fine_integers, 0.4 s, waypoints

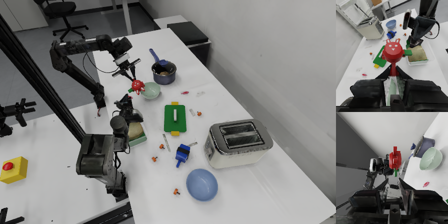R 165 53 191, 43 88 21, 33 7 -94, 24. L 226 145 209, 26 -76 -60, -94 -6 -32, 12. Camera 123 -568 798, 24 58 -78, 92 -39 0
16510,5257,19143,-13767,1294,-6073,2412,22624,14470,20892,17005,-18600,11607,1204

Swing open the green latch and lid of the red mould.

16511,5256,19142,-13767,1303,-6065,2424,22221,13949,21446,16366,-18700,11637,0
